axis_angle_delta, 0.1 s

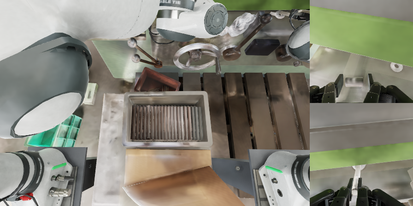R 572 -502 201, 67 -9 -73, -13 -99 0, 13. L 595 -56 130, 64 17 -75, 26 -97 0, 49. Camera 62 23 723, 29 2 -96, 1 -100 -2

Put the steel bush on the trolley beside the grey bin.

right position: -1.8 0.3 -0.3; rotation: 0.16 0.98 0.11 1.2; gripper: 0.0
left position: 0.0 0.1 0.2; rotation: 0.69 -0.37 0.62 0.5; gripper: 4.9
